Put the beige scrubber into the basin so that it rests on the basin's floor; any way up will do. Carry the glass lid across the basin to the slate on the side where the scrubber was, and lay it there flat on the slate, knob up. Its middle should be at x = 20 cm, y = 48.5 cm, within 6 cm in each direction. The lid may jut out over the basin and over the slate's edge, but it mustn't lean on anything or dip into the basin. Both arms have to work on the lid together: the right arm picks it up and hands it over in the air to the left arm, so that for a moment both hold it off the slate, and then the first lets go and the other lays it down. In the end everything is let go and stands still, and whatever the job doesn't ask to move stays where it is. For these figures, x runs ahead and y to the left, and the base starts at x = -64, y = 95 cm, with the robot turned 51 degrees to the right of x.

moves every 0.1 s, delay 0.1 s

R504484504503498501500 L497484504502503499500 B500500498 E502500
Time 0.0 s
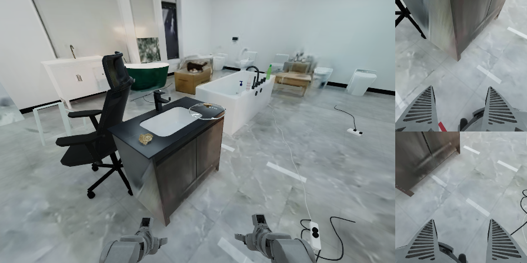C532 R562715344499588548600501499119e553607229 L447717342498588547600503499119e437606229 E500533

R509468507505496501500 L495469508504506498500
R515456507507494501500 L491457510506509498500
R517450508508493501500 L489451510506510498500
R518447508508493501500 L488448510507511498500
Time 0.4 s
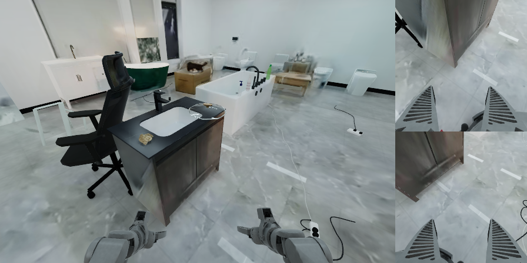C532 R566700349494583556600503505119e559607225 L445703347506585553599500490119e429604226 E500533

R517447508508493502500 L488447511507511497500
R516447508508493502495 L488447511507511498500
R516447508508493501495 L489447511507511498500
R515447509508493501500 L491447511506511497500
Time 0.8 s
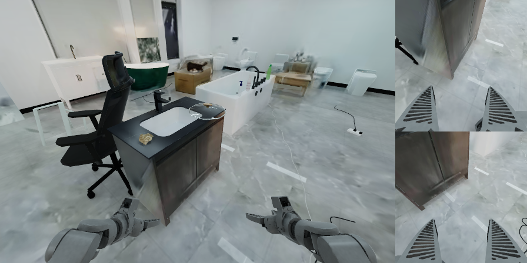C532 R572678354486575565599505515115e570605220 L441681352518578560597497475119e416598223 E500533

R515448509508493501500 L490447512507512498500
R515447510509493501500 L490446513507512498500
R514445512509493502500 L491446513507511498500
R513445512509493502496 L492446514508511498500
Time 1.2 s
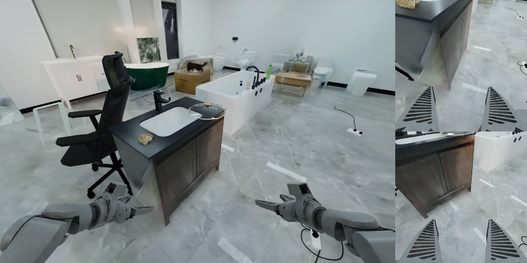C532 R579656358478566572597505525114e580603219 L437660357531572563591496460119e404590223 E500533

R514445512509493501500 L493445515508512497500
R514444512509492501500 L492445514508512497500
R513444513509492502500 L490445515508511498500
R514445514510493502500 L491447515507510498500
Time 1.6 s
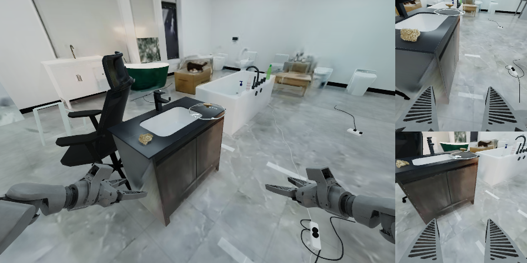C532 R585634362469557576594504535110e589601221 L434639362544563564584497445119e395583225 E500533

R514446514510494501500 L491447515507510497500
R511456511507495501500 L492456512506509498500
R509464509506495501500 L493465510505507499500
R505480506503497500500 L497481506503503499500
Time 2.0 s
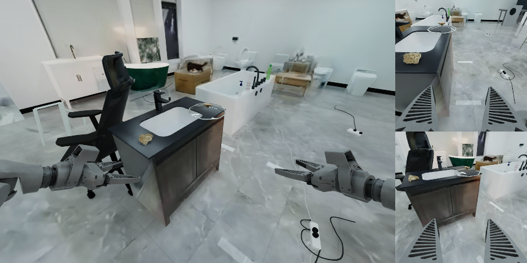C532 R590615367462547579590501543110e596599226 L431621366554556562576499435119e390577230 E500533

R502493503 L499492504
L501497501
L500497501
L500498501
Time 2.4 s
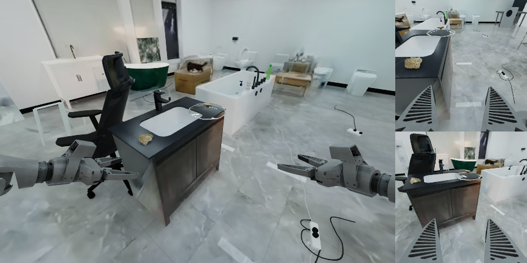C532 R591612368460546580590500544110e598598228 L430617367556555562575500433119e389576231 E500533

L500498501
L500497501
L501497500
L501498500
L501498500
L501498501
L501498501
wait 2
B504497503
B507493506
B511490509
B514487510
B516485511
B516485511
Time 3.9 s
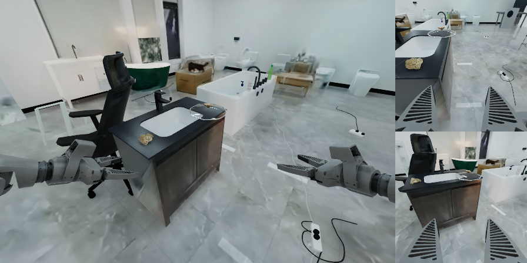C532 R591612368460546579590500544110e598598228 L431617368556555562575500433119e389576231 E500533

B517484511
B517484511
B517484511
B517484511
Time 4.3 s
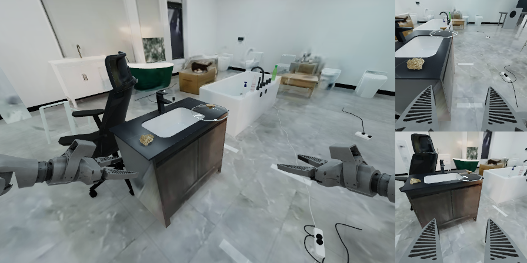C532 R591612368460546579590500544110e598598228 L431617368556555562575500433119e389576231 E500533

B516484511
B516484511
B516484511
B516484511
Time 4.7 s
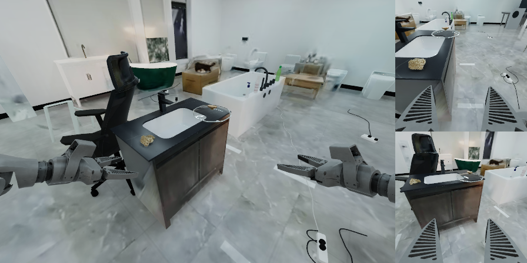C532 R591612368460546579590500544110e598598228 L431617368556555562575500433119e389576231 E500533

B517484512
B517484512
B517484511
B517484511
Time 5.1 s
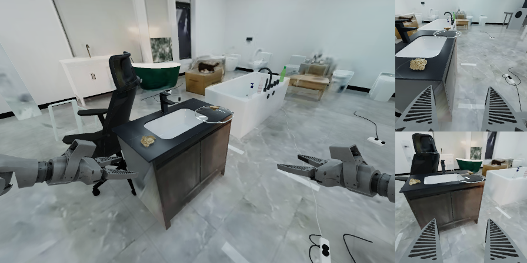C532 R591612368460546579590500544110e598598228 L431617368556555562575500433119e389576231 E500533

B516484511
B516484511
B516484512
B516485511
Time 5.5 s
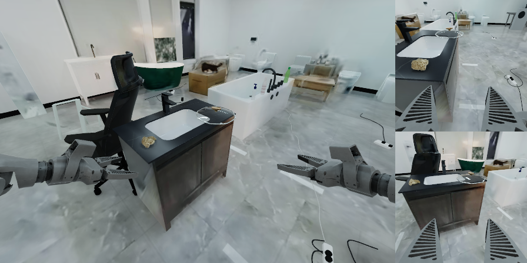C532 R591612368460546579590500544110e598598228 L431617368556555562575500433119e389576231 E500533

B517485511
B517484511
B517484511
B517484511
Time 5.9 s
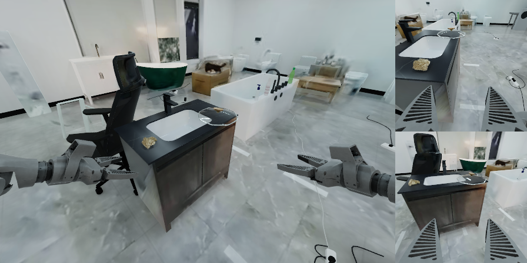C532 R591612368460546579590500544110e598598228 L431617368556555562575500433119e389576231 E500533

B516484512
B516484512
B516484512
B516484511
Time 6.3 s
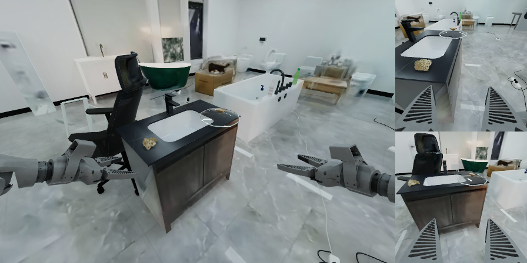C532 R591612368460546579590500544110e598598228 L431617368556555562575500433119e389576231 E500533

B516484511
B516484511
B516484511
B516484511
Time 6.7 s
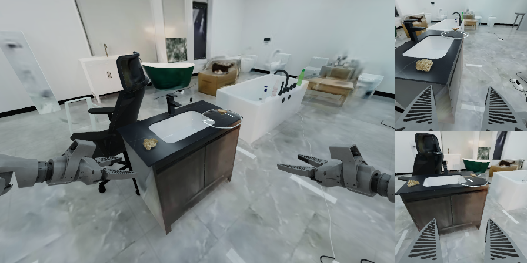C532 R591612368460546579590500544110e598598228 L431617368556555562575500433119e389576231 E500533

B517484511
B517484511
B517484511
B516484511
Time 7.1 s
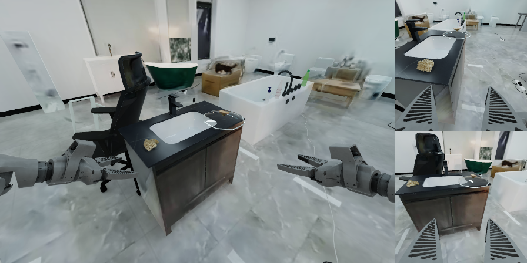C532 R591612368460546579590500544110e598598228 L431617368556555562575500433119e389576231 E500533

B516484511
B516484512
B516484512
B516484511
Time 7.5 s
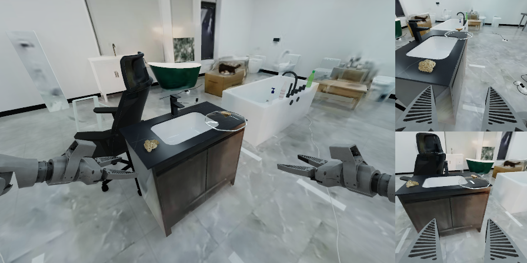C532 R591612368460546579590500544110e598598228 L431617368556555562575500433119e389576231 E500533

B516484511
B516484511
B516484511
B516484511
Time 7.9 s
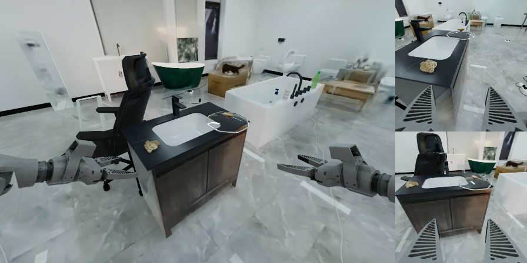C532 R591612368460546579590500544110e598598228 L431617368556555562575500433119e389576231 E500533

B516484511
B516484511
B516484512
B516484511
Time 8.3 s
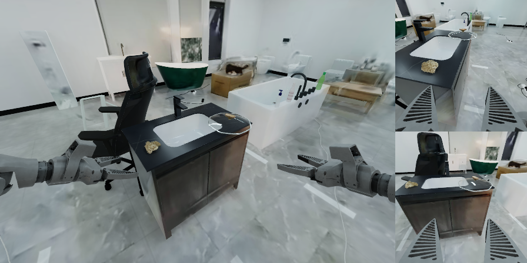C532 R591612368460546579590500544110e598598228 L431617368556555562575500433119e389576231 E500533

B516484511
B516484511
B516484511
B516484512
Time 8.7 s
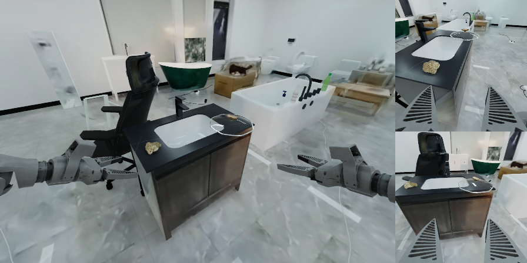C532 R591612368460546579590500544110e598598228 L431617368556555562575500433119e389576231 E500533

B516484512
B516484511
B516483511
B516483511
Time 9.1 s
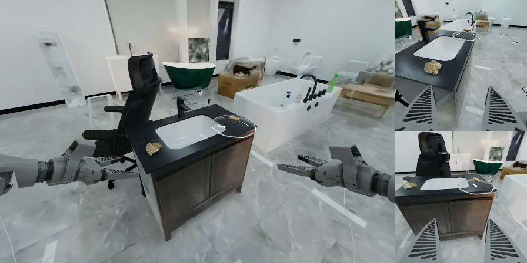C532 R591612368460546579590500544110e598598228 L431617368556555562575500433119e389576231 E500533

B516483511
B516484511
B516484511
B516484511
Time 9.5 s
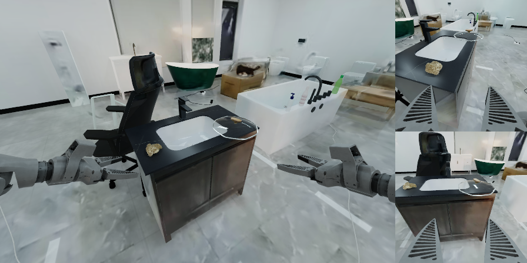C532 R591612368460546579590500544110e598598228 L431617368556555562575500433119e389576231 E500533

B516484511
B516484511
B516484512
B516484512
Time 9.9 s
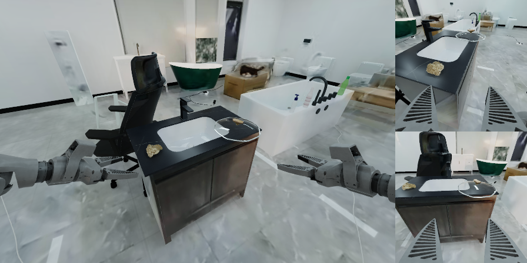C532 R591612368460546579590500544110e598598228 L431617368556555562575500433119e389576231 E500533

B516484512
B516484511
B516484511
B516484511
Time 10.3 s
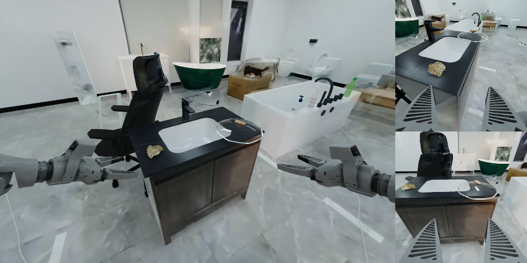C532 R591612368460546579590500544110e598598228 L431617368556555562575500433119e389576231 E500533

B516484511
B516484511
B516483511
B516483511
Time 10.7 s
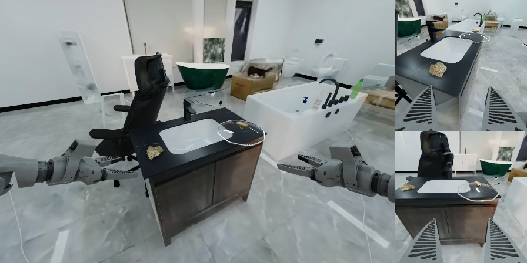C532 R591612368460546579590500544110e598598228 L431617368556555562575500433119e389576231 E500533

B516483512
B516484512
B516484512
B516484511
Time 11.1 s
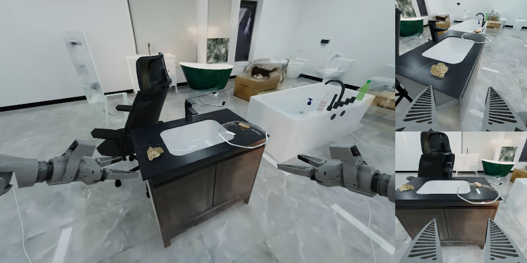C532 R591612368460546579590500544110e598598228 L431617368556555562575500433119e389576231 E500533

B515484511
B515484511
B515484511
B515484511
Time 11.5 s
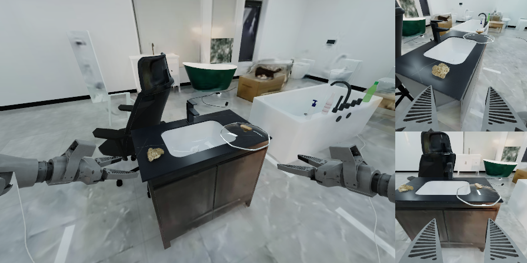C532 R591612368460546579590500544110e598598228 L431617368556555562575500433119e389576231 E500533

B516484511
B516484511
B516484511
B516483511
